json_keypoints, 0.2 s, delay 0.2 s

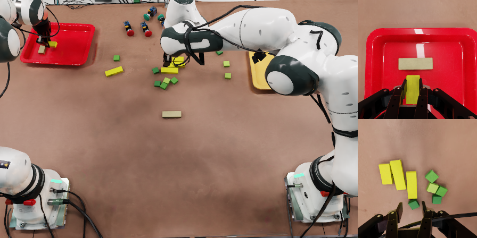R 533 41 85, 1 22 -98, -100 7 0, 44. L 689 626 47, 2 22 -97, 100 -9 0, 27. Camera -179 -14 1016, 41 0 -91, -2 -100 -1
{"right": {"points": [532.0, 15.0, 202.3, 565.0, 38.9, 85.0, 501.2, 43.0, 85.3]}, "left": {"points": [686.9, 599.6, 164.0, 712.4, 624.3, 47.0, 665.3, 628.6, 47.2]}}

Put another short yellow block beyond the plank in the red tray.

{"right": {"points": [535.5, 22.7, 179.4, 569.7, 48.4, 62.7, 505.4, 52.6, 62.6]}, "left": {"points": [689.1, 591.8, 153.1, 702.0, 624.5, 37.9, 682.1, 626.4, 38.0]}}
